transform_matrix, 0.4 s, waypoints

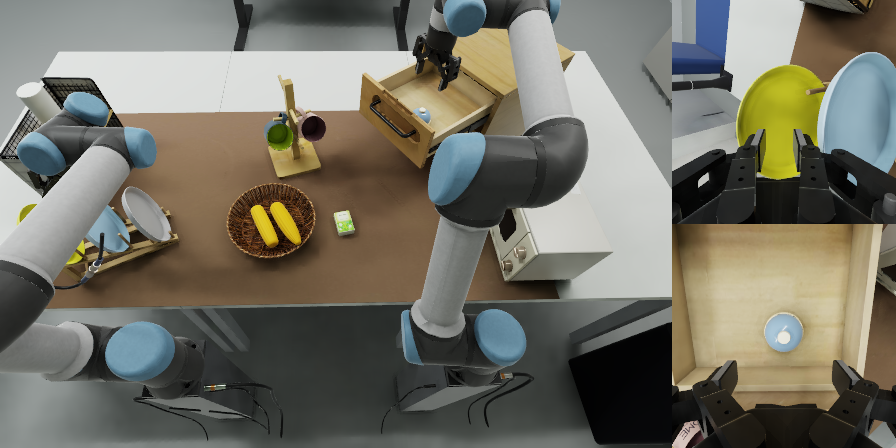R 668 -315 368, -1 0 -100, -83 -56 1, 83. L 366 648 278, -20 62 -76, 22 -72 -65, 26. Camera -193 -9 1022, 52 -3 -85, -4 -100 1
right matrix: 0.555 -0.832 -0.009 0.668 -0.832 -0.555 0.002 -0.315 -0.006 0.007 -1.000 0.368; gripper: 0.083
left matrix: 0.955 0.221 -0.200 0.366 0.298 -0.723 0.624 0.648 -0.007 -0.655 -0.756 0.278; gripper: 0.026

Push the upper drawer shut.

right matrix: 0.555 -0.832 -0.008 0.668 -0.832 -0.555 0.002 -0.315 -0.006 0.006 -1.000 0.368
left matrix: 0.904 0.318 -0.284 0.326 0.427 -0.675 0.602 0.697 0.000 -0.665 -0.746 0.299
